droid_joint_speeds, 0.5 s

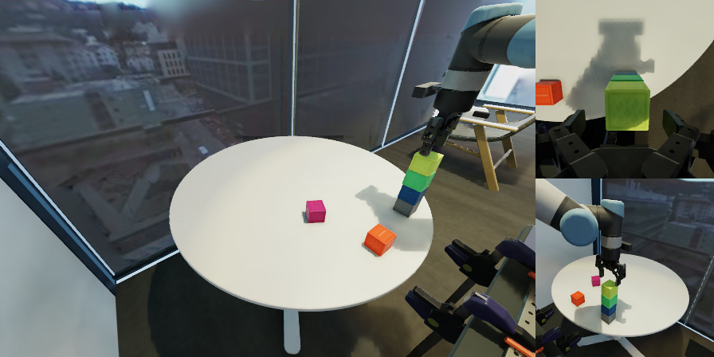R joints -218 -87 120 -122 -90 -37, 436 -167 236, -1 1 -100, 0 -100 -1, 85. Camera 275 490 505, 69 -45 -57, -57 -82 -4

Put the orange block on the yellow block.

[0.35, -0.18, 0.19, -0.01, 0.00, 0.35, 0.00]
